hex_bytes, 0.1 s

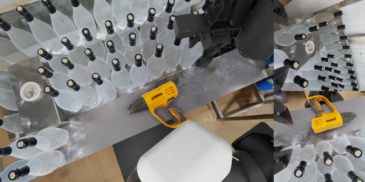R 199 586 246, -9 100 -4, -20 2 98, 60. L -498 520 -113, 12 58 81, 99 0 -14, 92. Camera 845, 0 98 20, 100 0 0

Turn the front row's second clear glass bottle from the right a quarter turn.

7329648077E97B18A95A0800800800800800800000
